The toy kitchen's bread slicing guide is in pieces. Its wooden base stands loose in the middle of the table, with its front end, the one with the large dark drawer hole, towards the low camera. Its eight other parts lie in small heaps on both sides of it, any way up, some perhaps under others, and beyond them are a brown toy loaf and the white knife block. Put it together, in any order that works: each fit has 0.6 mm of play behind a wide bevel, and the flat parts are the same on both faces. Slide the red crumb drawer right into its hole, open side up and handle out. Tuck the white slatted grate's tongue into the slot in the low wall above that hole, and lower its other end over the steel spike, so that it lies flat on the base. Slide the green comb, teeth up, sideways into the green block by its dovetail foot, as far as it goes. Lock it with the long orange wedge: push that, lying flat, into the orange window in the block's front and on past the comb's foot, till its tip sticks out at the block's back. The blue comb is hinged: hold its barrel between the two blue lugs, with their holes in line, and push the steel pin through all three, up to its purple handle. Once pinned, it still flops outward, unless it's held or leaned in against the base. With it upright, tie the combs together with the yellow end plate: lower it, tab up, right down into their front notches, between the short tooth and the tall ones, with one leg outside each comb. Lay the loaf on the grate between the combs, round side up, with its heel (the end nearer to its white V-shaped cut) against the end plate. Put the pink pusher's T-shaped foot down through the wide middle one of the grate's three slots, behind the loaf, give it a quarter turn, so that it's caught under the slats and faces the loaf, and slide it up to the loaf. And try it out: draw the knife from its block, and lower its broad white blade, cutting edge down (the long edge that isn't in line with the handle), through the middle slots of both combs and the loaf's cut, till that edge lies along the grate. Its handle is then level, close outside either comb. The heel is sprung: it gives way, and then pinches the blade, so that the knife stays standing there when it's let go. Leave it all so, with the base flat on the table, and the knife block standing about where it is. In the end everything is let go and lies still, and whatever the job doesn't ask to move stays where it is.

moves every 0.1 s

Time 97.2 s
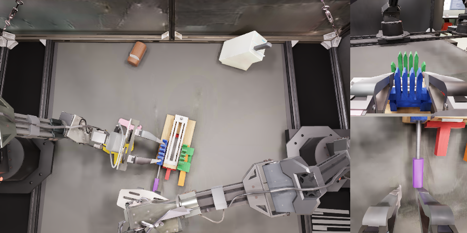C580 R483693224502600500598498479020 L495672254596513477523500597044

R501499535501504499500
R500498533502504499500 L500499498
R500498531502504499500 L500500496
R499497531502504499500 L500499496
R499498531502504499500 L500500496
R499498531502505499500 L500500496
R499498531502505499500 L500499496
R499498531502505499500 L500499496
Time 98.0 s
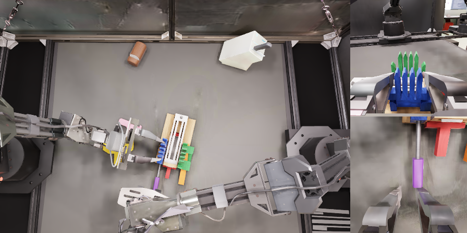C580 R483693225502600499598498479020 L495672255597513477523499597044

R498498510504504498500 L500499497
R496499489506504498500 L501499498
R494500487507503498500 L501499500498500499490
R494500486505501499500 L501498501
R496499488 L501499502
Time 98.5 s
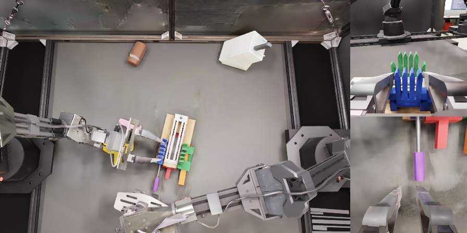C580 R481692223504600506597497474020 L495672254596513477523500597044

R496499492 L501499503
R498500495 L502499503
R499501497 L502499503
R500501497 L501499503
R499501496 L501499503
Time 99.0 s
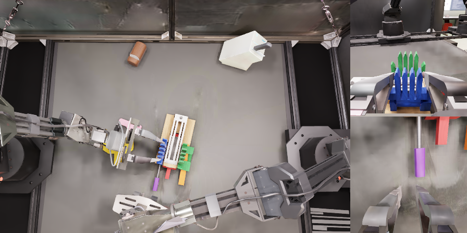C580 R481691222504600507597497474020 L495672254596512477524501597044

R499501496 L502498503
R500501497 L501499503
R501501498 L501499502
L501499503
L501499502
L501499502
L501499502
L501499502
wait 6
R501500502
R501500503
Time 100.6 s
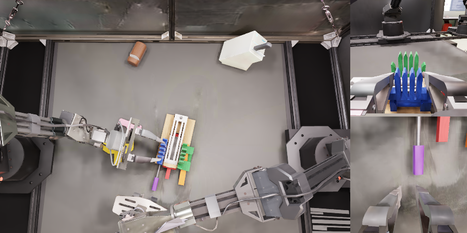C580 R481692221504600507597498474020 L495672254596512476524501597044

R502500506499500499500
R502499509
R501497513
R499494515
R499490516
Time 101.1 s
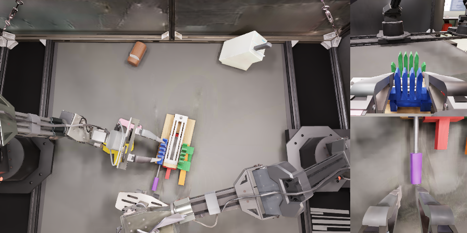C580 R482694224507600506597495475020 L495672254596512476524501597044

R499489516
R500490516
R499491516
R500492518
R500491519
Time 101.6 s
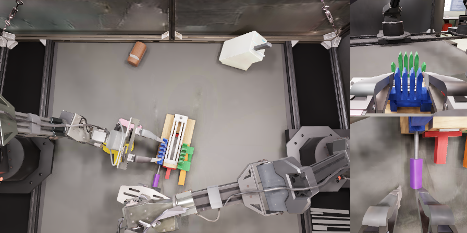C580 R483694228507600506597495475020 L495672254596512476524501597044

R500490519
R500491519
R500491518
R500492518
R499492514
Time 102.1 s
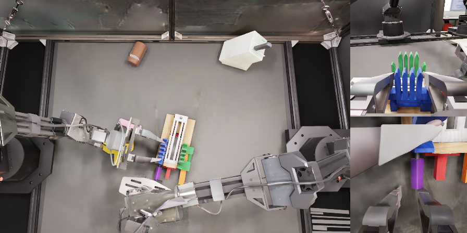C580 R484694234506600506597495475020 L495672254596512476524501597044

R499491512
R499491509
R498491508
R497491508
R498492507
R498492507
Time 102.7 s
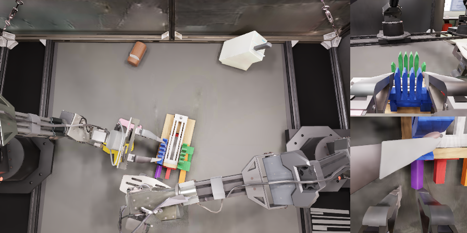C580 R485694235506600506597495475020 L495672254596512476524501597044

R498492507
R497492506
R498496505
R499498505
R500499502
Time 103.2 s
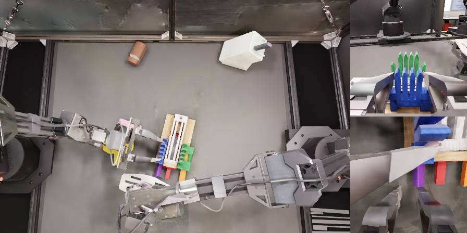C580 R484693236505600505597496475020 L495672254596512476524501597044

R500499502
hold
hold
hold
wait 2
R499498498500500499514 L501500500500500501490
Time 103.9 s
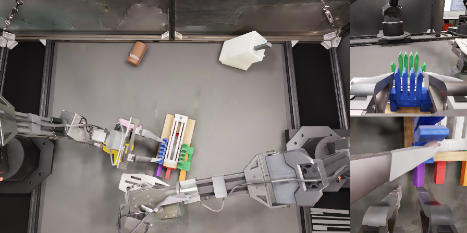C580 R484692236505600505597496475023 L495672255596512477524501597044

R499495496500500499514 L502501499500500503490
R496484488500500500508 L504500499501500506490
R492476479 L504501497502500507490
R492454476499499505500 L504500497503500506490
R494439474498498509500 L503500498502500504490
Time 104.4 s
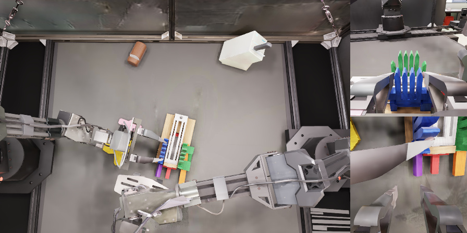C580 R483681235505600506596497473033 L497672254595520477523501597044

R506431490498502509500 L502501499
R516430507500507507500
R530444528502512501500
R537457541503515497500
R541465548503518496500
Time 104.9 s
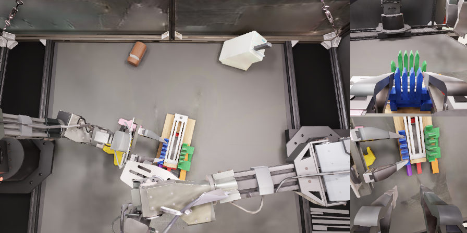C580 R493654246500600508591504459033 L497672254595521477523501597044

R543469550503519495500
R544472549503521495500
R544476549504522495500
R544479550504523495500
R544481551504523495500
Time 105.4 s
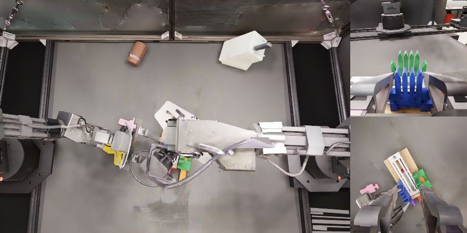C580 R513641272509599512571502430033 L497672254595521477523501597044

R544483552504525495500
R544485552504526495500
R544487553504528495500
R543489553503529495500
R543491555503530495500
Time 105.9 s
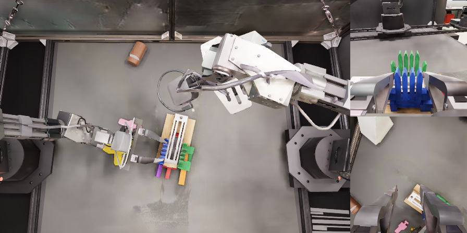C580 R535632298520597512534505406033 L497672254595521477523501597044

R543493556503531495500
R541495557504532495500
R540496558504532495500
R538505558503532493500
R537514558501532491500
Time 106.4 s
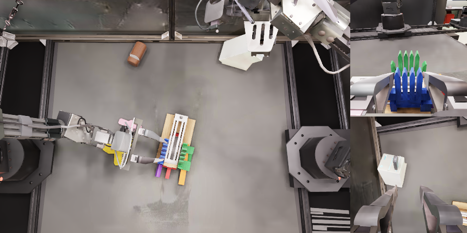C580 R558629324531595504484510402033 L497672254595521477523501597044

R525533542496523489500
R514549527492514487500
R499552510490505488500
R493548502490500489500
R491536499492499492500
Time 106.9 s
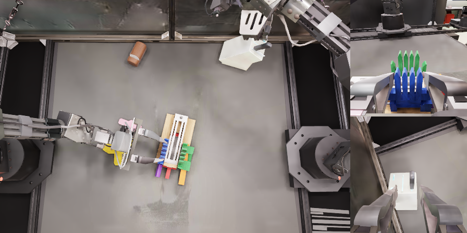C580 R565644334545588488467504406033 L497672254595521477523501597044

R492527498494499494500
R493517498497499497500
R492512499
R493510498
R493510498
R493510498
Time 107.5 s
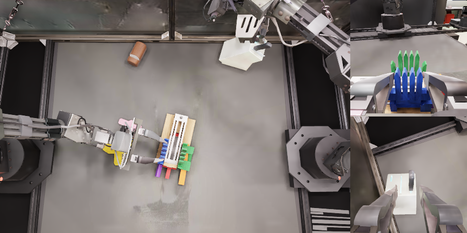C580 R565648334548587486467502406033 L497672254595521477523501597044

R493510498
R493507498
R494504499
R496501500
R497500500
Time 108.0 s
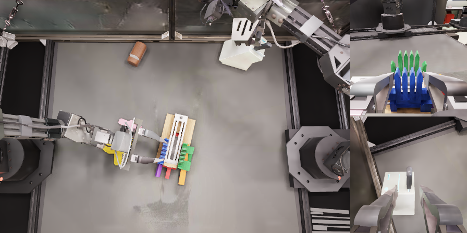C580 R563650333549586485468502405033 L497672254595521477523501597044

hold
hold
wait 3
L500499500500500500520
L500499500500500500520
L500500500500500500517
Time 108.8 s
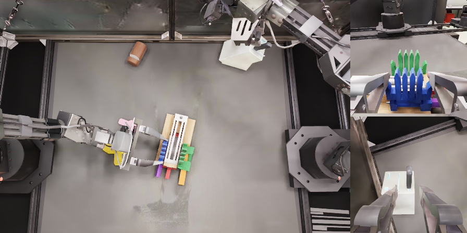C580 R563650333549586485468502405033 L497672254595521477523501597061

hold
L500496500
L501493500
L501486500
L500482500
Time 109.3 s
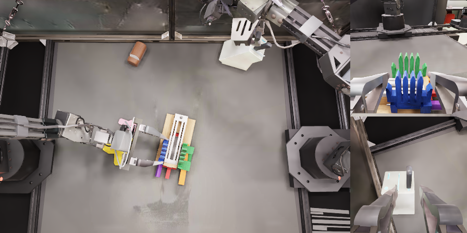C580 R563650333549586485468502405033 L497670255595521478523501597062

L500472498502500500500
L499467497505501502500
L488477495517502508500
L477491495529503514500
L469508493536506519500
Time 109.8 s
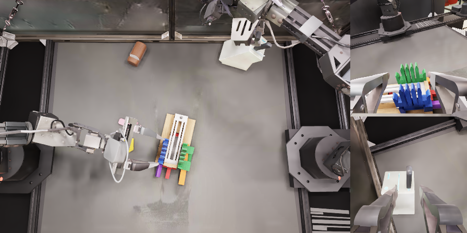C580 R563650333549586485468502405033 L494660253592536482526481595062

L464521492538508523500
L463527493537511525500
L462527493535513526500
L464526495534515527500
L467523496533517527500
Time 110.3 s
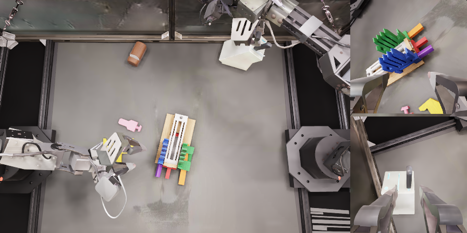C580 R563650333549586485468502405033 L478672250568573498557449564062

L469521495528518529500
L471519495527518529500
L472519495525518531500
L473519495525519533500
L475517496522517532500
